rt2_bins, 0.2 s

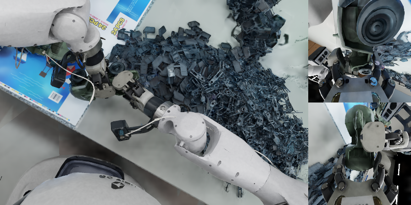R 384 55 130, 36 81 -47, 18 43 88, 85. L 378 96 115, -22 -45 -87, 88 29 -37, 82. Camera 143 55 882, 29 -13 -95, 29 -93 22

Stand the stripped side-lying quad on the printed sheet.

0 129 128 130 129 127 128 164 130 132 136 128 129 127 86
